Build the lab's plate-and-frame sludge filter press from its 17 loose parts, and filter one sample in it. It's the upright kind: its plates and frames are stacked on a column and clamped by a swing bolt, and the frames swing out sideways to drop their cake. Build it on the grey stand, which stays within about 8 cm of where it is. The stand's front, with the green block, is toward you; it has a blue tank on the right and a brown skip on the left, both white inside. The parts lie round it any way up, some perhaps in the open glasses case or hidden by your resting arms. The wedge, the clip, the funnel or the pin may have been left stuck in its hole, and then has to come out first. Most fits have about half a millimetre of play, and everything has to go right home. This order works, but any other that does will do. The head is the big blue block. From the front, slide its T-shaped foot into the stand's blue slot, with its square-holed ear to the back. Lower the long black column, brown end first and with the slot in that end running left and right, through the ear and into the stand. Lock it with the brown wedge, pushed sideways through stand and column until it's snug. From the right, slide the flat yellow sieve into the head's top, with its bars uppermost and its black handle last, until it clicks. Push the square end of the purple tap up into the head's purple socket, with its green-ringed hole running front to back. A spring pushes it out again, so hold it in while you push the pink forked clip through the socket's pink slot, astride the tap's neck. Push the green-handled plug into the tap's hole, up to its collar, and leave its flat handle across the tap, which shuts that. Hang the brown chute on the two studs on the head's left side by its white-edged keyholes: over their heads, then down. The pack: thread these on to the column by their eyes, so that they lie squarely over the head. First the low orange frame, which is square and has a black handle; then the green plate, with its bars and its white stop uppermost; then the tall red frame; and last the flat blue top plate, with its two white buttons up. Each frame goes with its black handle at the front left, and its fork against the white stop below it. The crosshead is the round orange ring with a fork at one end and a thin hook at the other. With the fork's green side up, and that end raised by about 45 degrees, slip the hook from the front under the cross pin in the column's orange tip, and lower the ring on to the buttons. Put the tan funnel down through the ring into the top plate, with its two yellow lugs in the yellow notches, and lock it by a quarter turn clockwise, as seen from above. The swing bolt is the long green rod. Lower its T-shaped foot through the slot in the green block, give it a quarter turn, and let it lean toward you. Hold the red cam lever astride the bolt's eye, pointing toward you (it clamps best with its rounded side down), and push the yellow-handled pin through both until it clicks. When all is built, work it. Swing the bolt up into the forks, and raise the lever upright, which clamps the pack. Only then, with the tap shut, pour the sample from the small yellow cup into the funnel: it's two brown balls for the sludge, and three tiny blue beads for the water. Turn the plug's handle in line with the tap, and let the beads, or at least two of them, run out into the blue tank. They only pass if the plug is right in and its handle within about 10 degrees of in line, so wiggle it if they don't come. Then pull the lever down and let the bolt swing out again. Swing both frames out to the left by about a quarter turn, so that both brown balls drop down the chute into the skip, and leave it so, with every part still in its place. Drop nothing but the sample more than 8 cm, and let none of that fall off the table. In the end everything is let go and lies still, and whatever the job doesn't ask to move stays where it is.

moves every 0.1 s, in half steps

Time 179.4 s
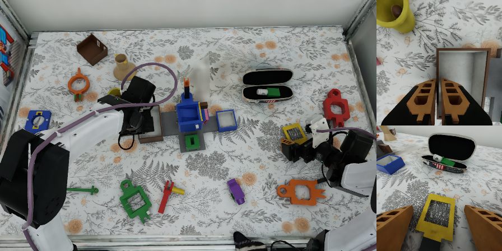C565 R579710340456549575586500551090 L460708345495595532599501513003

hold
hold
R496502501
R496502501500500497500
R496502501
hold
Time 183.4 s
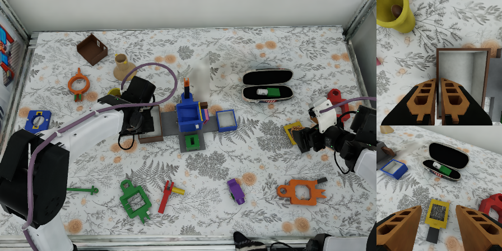C565 R580696340462566565585496553059 L460708345495595532599501513003

R513542446440504471500
R516536447442504470500
R517530448442504470500
R516534447441504469500
R516538444439502470500
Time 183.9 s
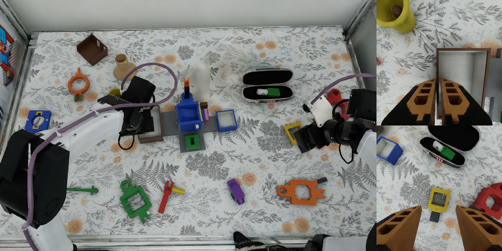C565 R581695337475586545584496554059 L460708345495595532599501513003

R520544442436504469500
R521542440436504469500
R521538440439504470500
R518534446450504474500
R519532444450504474500
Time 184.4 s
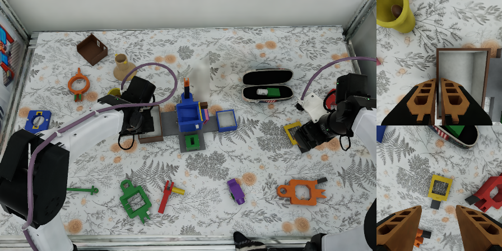C565 R583696333489597522583497556059 L460708345495595532599501513003

R519530444449504473500
R518528453454506477500
R514526458463506482500
R513526459472506488500
R512524465477506492500
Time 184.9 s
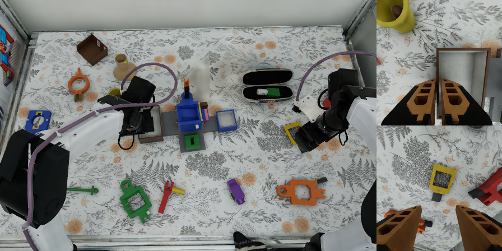C565 R584697330496600509583498556059 L460708345495595532599501513003

R508524470480506492500
R507522473483506493500
R507520478484504494500
R504512485490502497500
R501506492
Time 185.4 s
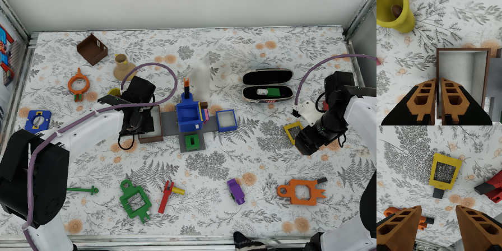C565 R585700327499600502584500554059 L460708345495595532599501513003

hold
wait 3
R499516498498500501500
R499532496497502500500
R499532496
R500538497
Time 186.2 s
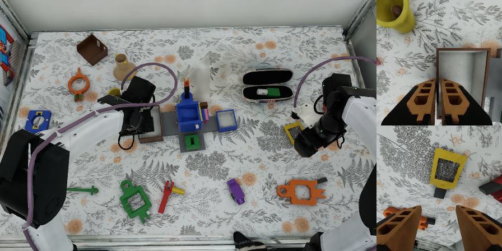C565 R585702325500600499584501554059 L460708345495595532599501513003

R501538502
R502534506
R503534508
R501532509
R503532508
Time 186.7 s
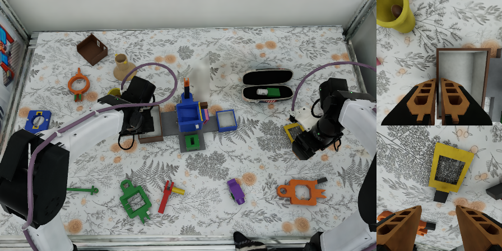C565 R585706325500600498584502554059 L460708345495595532599501513003

R502528506
R503526508
R503528508
R502528506
R501524504
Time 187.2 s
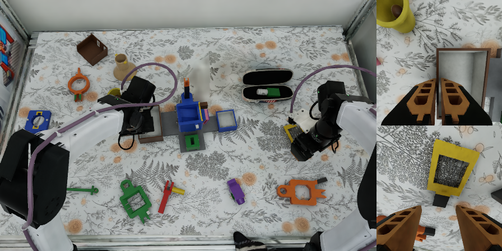C565 R585709325500600498584502554059 L460708345495595532599501513003

R502518506
R502514506
R501514504
R502514503
R502512503
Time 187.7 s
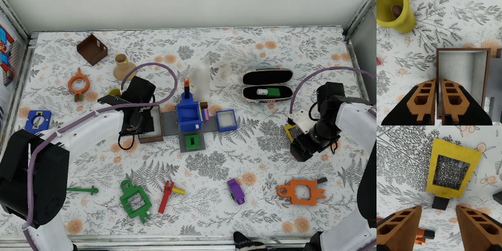C565 R585710325500600499584501554059 L460708345495595532599501513003

R502508503
R502502503
hold
hold
hold
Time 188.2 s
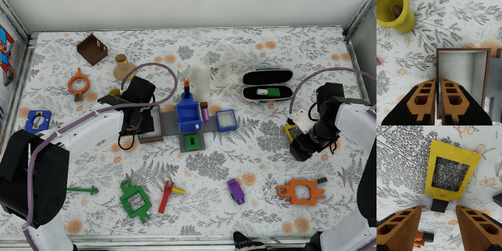C565 R585711326500600500584500554059 L460708345495595532599501513003

hold
R500500497498500501460
R500500497498500501460
R500500497498500501473
R499500498498500501486
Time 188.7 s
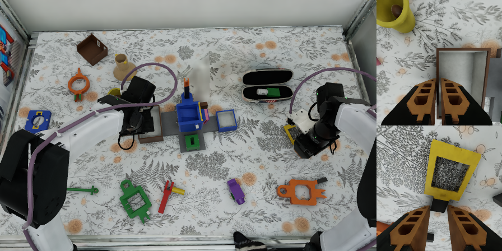C565 R585711326500600500584500554029 L460708345495595532599501513003

R499500498498500501486
R499500498498500501486
R499484498
R499470498
R499446498
R500422500
R501428504
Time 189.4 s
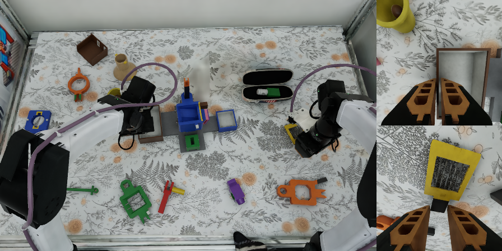C565 R585708326500600497584502554029 L460708345495595532599501513003

R500442503
R499458496
R500466497
R501466502
R501466504506500498490
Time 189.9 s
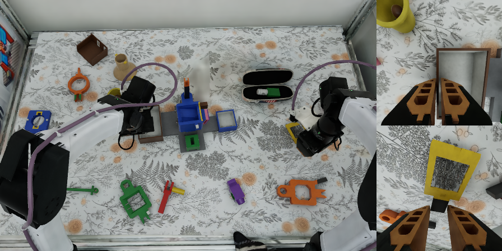C565 R585705325499600496584503553029 L460708345495595532599501513003

R500470507506500498490
R500480507
R501492502
hold
hold
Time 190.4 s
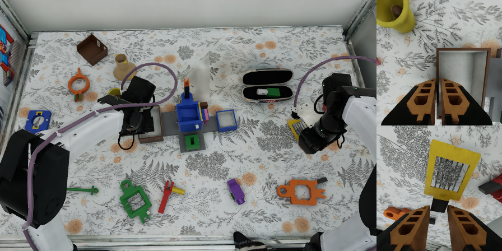C565 R585701325500600499585501553029 L460708345495595532599501513003

hold
hold
R496498532512496496490 L500500500500500500520
R491494563524492493490 L500500500500500500520
R488492580530490491490 L500500500498502501515
R484488602536490489490 L503500498498506501500
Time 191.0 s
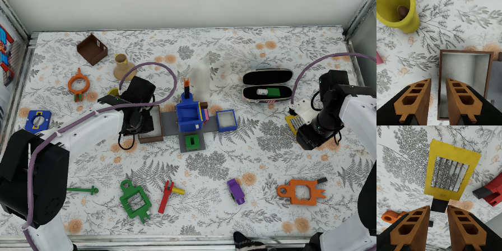C565 R584700329502600503583497556029 L460708346494594532599501517022

R484488612541490488490 L505500497497508500500
R485490609539492489490 L505500497497508500500
R480492610542492490490 L505494494497508500500
R477490612542492490490 L504488492497506500500
R476490611540492491490 L506482491
